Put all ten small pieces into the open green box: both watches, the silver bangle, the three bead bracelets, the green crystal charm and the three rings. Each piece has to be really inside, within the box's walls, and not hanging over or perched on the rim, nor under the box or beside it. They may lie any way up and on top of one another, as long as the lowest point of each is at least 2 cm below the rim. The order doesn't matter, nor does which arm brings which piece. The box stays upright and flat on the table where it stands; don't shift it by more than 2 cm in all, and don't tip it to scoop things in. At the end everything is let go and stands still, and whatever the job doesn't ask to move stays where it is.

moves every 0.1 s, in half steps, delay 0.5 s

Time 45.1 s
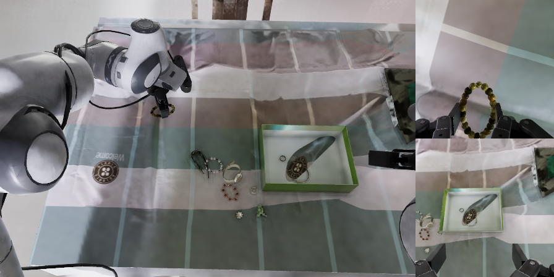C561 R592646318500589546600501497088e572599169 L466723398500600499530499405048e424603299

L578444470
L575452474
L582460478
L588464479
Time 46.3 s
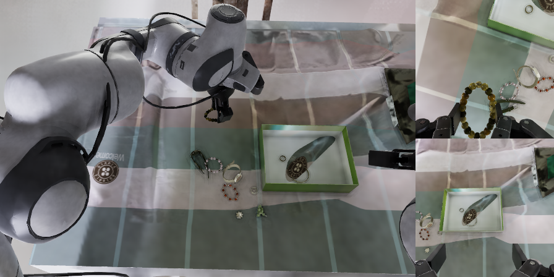C561 R592646318500589546600501497088e572599169 L510698377498600499529500404048e440594288

L594536496
L593536498
L593534500
L593534502
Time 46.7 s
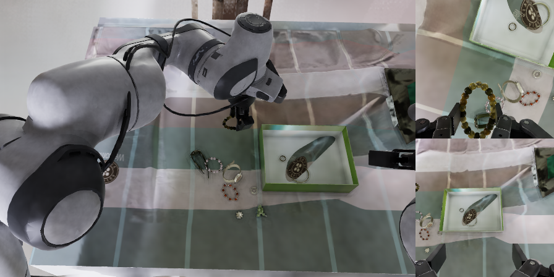C561 R592646318500589546600501497088e572599169 L523699370499600498530499404048e445595287

L591538502
L591544502
L585554503
L582560506
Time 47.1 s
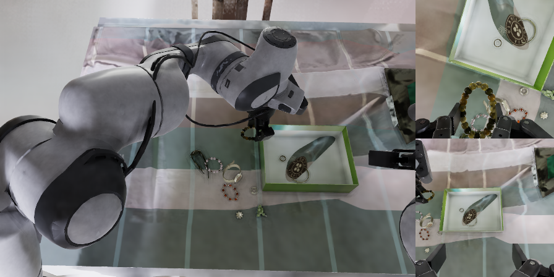C561 R592646318500589546600501497088e572599169 L536704364499600497530498405048e452600289

L574572509
L569578514
L558586520506500497490
L550586523508500497490
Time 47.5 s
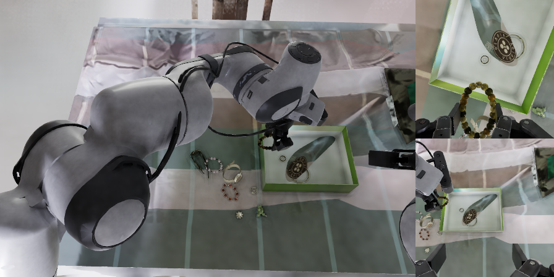C561 R592646318500589546600501497088e572599169 L549709359499600497530498404048e459606290

L541570528507500495490
L533560531507500493490
L529550534509500493490
L525542535509500493490
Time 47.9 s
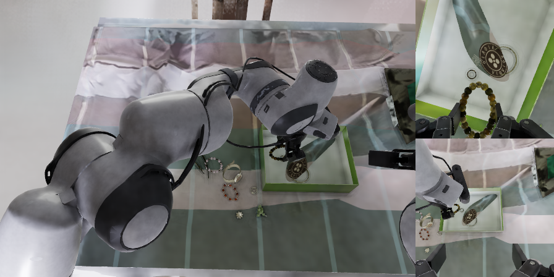C561 R592646318500589546600501497088e572599169 L558719355498600496529497404048e465613291

L525538533509500495490
L525534531509500495490
L525528531509500495490
L523526531509500493490
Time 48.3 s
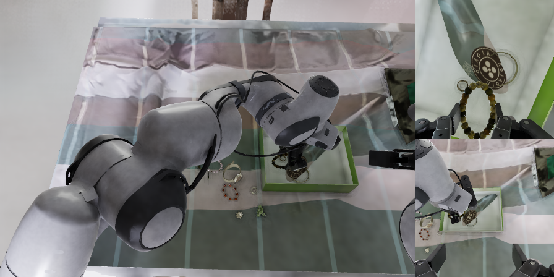C561 R592646318500589546600501497088e572599169 L561729354497600496529497404048e469621293

L521526531509500493490
L521526531509500493490
L519524530509500495490
L521518529509500495490
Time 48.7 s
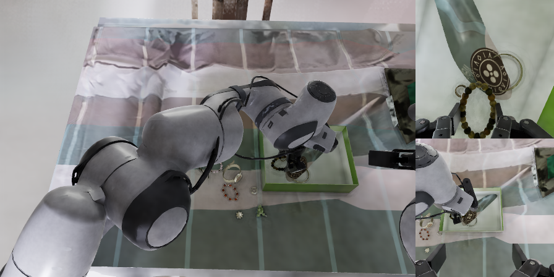C561 R592646318500589546600501497088e572599169 L561734354497600496529497404048e471624293

L521514529509500495490
L521510529509500495490
L521508529509500495490
L518508528509500495515
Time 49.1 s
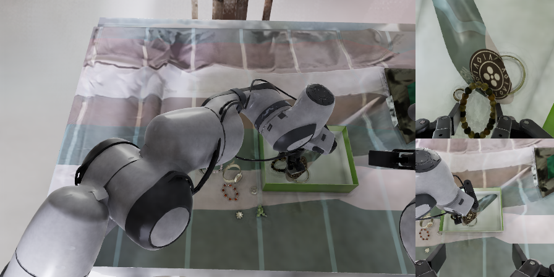C561 R592646318500589546600501497088e572599169 L561737354497600496529497404048e471625294

L515508522505500495515
L510506515503500495515
L507504509502500498508
L503500504
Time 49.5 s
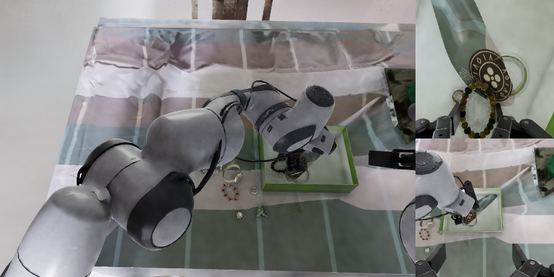C561 R592646318500589546600501497088e572599169 L562738355497600496529497404048e471626294

hold
hold
hold
L497498496
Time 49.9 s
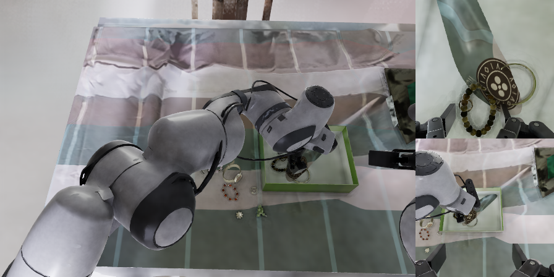C561 R592646318500589546600501497088e572599169 L564739358499600499530500404063e472628294

L497498496
L497498496
L497498496
L497498496
L497498496
L497498496
L497498496
L497498496
L498498498
L498498498
L498498498
L498498498
L498498498
L498498498
L498498498
L498498498
L498498498
L498498498
L496476499
L495452497
L491424495
L485406494
L478400491
L476422489
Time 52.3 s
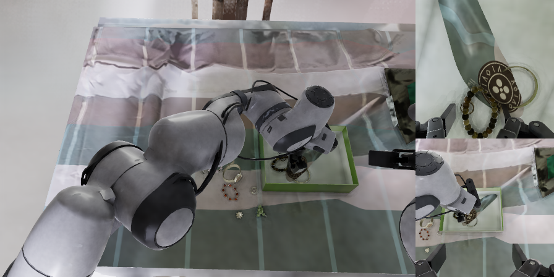C561 R592646318500589546600501497088e572599169 L564739358500600500530500404063e472628294

L464430487494494499500
L453434485493492497500
L445430482493488497500
L451442483495490497500
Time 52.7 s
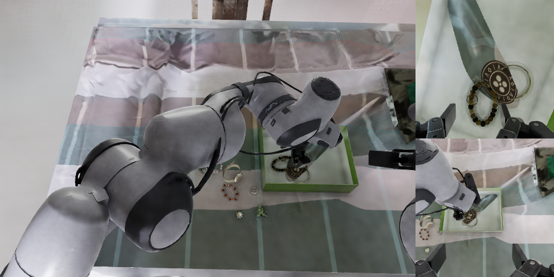C561 R592646318500589546600501497088e572599169 L564728359499600502529502404063e471623293

L440444481496488499500
L430450476496486499500
L421450475496484499500
L434460478495488497500
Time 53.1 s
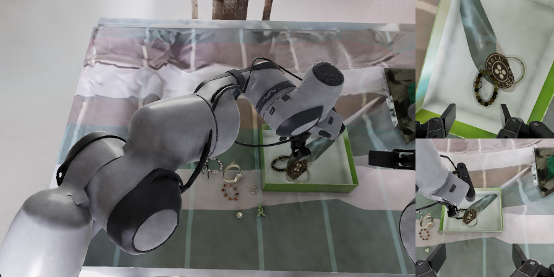C561 R592646318500589546600501497088e572599169 L560717359499600502531502405063e467615291

L430466478497488496500
L426470479499486494500
R484518498496500501500 L418476478499486494500
R469536499494500501500 L412478481499484492500
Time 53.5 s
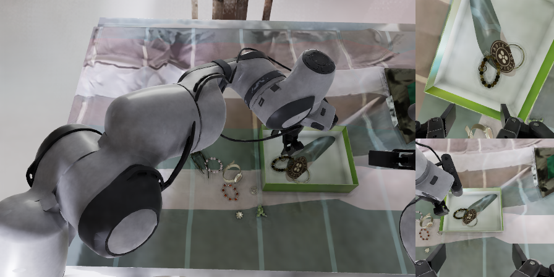C561 R592646318500589546600501497088e572599169 L552708358498600501535502406063e461605288

R451558495490500500500 L408478482501484492500
R435574496488500502500 L410478481501486492500
R427582499488500502500 L410478479501486492500
R425582501488502502500 L412478479503488491500
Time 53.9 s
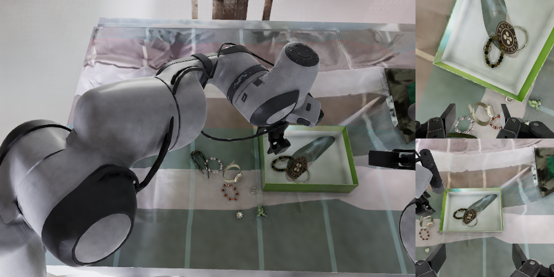C561 R592646318500589546600501497088e571599169 L540703356497600500540501408063e454597284

R426582503488502502460 L412478481503490491500
R426582503488502502460 L412478483503490491500
R426582503488502504460 L413476485503490491500
R425582501488502504463 L413476489503490491500
